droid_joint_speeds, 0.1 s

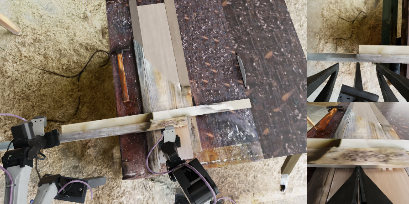R joints 38 110 20 57 18 10, 321 -127 25, 82 25 -52, 30 -95 2, 0. L joints 19 53 43 -54 1 2, 209 379 159, 42 12 -90, 28 -96 0, 80. Camera 137 -98 1137, 28 5 -96, 14 -99 -1

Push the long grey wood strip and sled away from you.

[-0.07, 0.14, 0.31, -0.16, -0.02, -0.01, 1.00, 0.00, 0.00, 0.00, 0.00, 0.00, 0.00, 0.10]
